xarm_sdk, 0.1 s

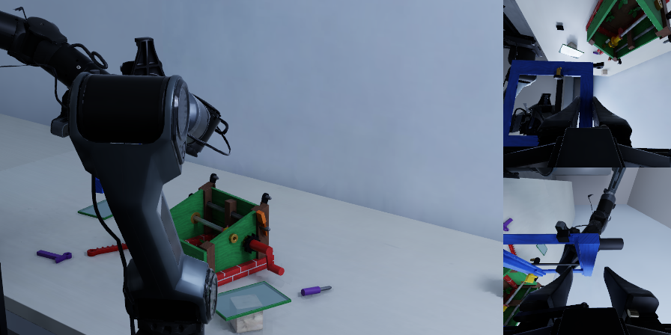R 176 -46 334, 40 92 0, -1 0 100, 55. L 237 1 270, 24 -84 -50, 96 27 0, 22. Camera -577 -894 577, 73 61 -31, 64 -77 0
right.set_servo_cartesian([176.0, -46.0, 334.4, 89.8, 0.5, 156.4])
right.set_gripper_position(468)
left.set_servo_cartesian([236.6, 1.3, 269.8, 180.0, 60.2, 105.8])
left.set_gripper_position(186)

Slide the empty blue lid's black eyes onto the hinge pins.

right.set_servo_cartesian([183.4, -34.8, 336.9, 90.0, 0.0, 156.0])
right.set_gripper_position(474)
left.set_servo_cartesian([236.7, 1.3, 270.0, 180.0, 60.3, 105.9])
left.set_gripper_position(0)
